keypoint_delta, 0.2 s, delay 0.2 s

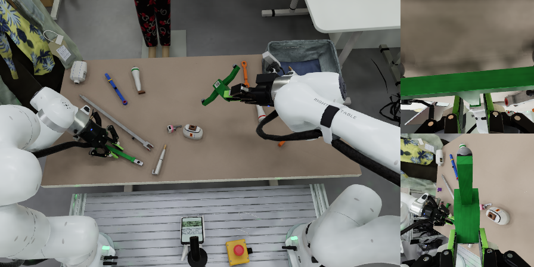R 89 826 554, -76 56 33, 63 77 13, 31. L -329 1072 464, 60 75 -29, 44 0 90, 31. Camera 1093, -1 89 45, 100 1 0

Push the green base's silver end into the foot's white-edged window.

R500500500520524504480476496 L500500501487500472513500527
